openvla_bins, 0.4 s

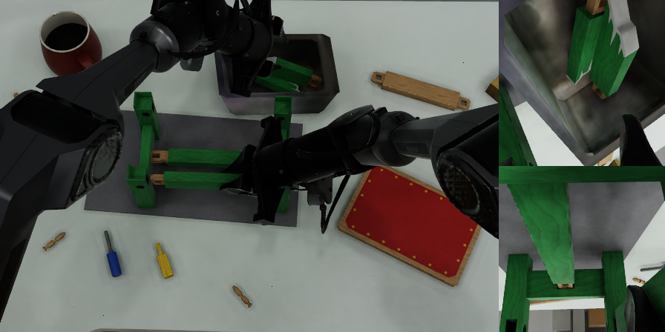R -24 22 938, -69 24 69, -8 92 -40, 14. L 37 -165 985, 45 2 89, 24 -96 -10, 31. Camera 955, 0 -40 -92

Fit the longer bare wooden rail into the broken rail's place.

128 128 128 128 128 128 0 93 131 114 121 125 150 81
